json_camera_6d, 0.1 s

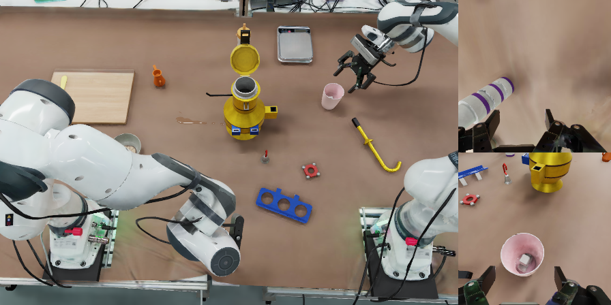R 420 -257 1302, -56 61 55, -47 -79 39, 84. L -95 215 1094, -24 -7 97, -15 99 4, 67. Camera 1158, -1 -44 -90
{"right": {"position": [0.420, -0.257, 1.302], "rotation": [-0.679, 0.038, -0.733, -0.470, -0.789, 0.395], "gripper": 0.084}, "left": {"position": [-0.095, 0.215, 1.094], "rotation": [0.960, 0.137, 0.243, -0.150, 0.988, 0.035], "gripper": 0.067}}

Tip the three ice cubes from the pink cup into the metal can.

{"right": {"position": [0.407, -0.236, 1.313], "rotation": [-0.681, 0.040, -0.732, -0.469, -0.790, 0.394], "gripper": 0.085}, "left": {"position": [-0.095, 0.216, 1.094], "rotation": [0.960, 0.137, 0.242, -0.150, 0.988, 0.034], "gripper": 0.067}}
